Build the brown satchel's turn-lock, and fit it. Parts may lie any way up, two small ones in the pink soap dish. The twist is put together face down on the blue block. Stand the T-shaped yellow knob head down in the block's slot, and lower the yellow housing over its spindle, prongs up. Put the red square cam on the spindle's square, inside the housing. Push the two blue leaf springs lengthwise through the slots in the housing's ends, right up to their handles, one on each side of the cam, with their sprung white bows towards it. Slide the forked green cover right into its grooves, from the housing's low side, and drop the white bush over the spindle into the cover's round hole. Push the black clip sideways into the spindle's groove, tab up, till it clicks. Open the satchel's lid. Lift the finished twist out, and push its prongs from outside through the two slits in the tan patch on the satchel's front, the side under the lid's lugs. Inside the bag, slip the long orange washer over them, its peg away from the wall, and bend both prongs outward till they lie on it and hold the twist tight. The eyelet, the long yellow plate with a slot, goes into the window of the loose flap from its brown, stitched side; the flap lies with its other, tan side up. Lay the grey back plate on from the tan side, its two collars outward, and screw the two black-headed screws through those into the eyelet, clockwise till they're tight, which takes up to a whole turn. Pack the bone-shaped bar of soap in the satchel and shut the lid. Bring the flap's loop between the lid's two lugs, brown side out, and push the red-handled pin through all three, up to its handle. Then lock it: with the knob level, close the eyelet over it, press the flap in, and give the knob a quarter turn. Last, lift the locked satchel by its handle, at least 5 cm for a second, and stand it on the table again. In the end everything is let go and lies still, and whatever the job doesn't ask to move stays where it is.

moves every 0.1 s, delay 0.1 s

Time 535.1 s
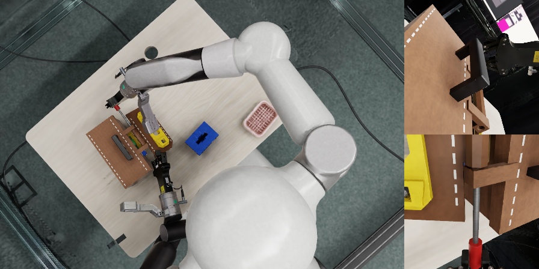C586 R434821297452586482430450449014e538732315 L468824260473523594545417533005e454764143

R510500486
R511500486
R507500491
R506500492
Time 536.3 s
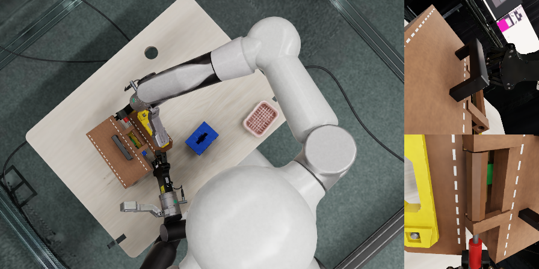C586 R441820288452586482430450449014e543731318 L468824260473523594545417533005e454764143

R502501496
R501501498
hold
hold
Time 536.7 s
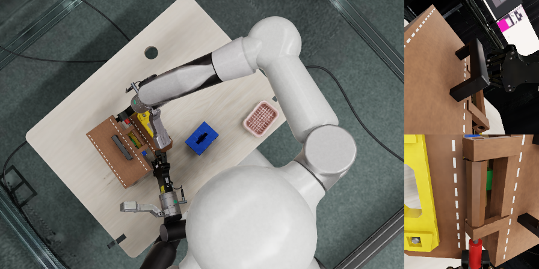C586 R441820287452586482430450449014e543731318 L468824260473523594545417533005e454764143

R503500497
R504500494
R504500494
R504500495
R505500494
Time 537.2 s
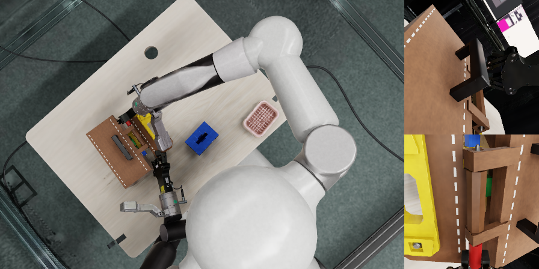C586 R443820285452586482430451449014e544731318 L468824260473523594545417533005e454764143

R504500494
R503500495
R502500496
R502500496
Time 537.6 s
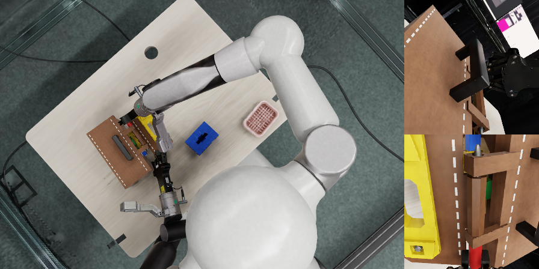C586 R444820284452586483430451449014e545731318 L468824260474523594545417533005e454764143

R502500496
R501500496
R501500496
R501500496
R501500496
R501500496
R501500496
R501500496
R501500496
R501500497
R500500498
R500500500
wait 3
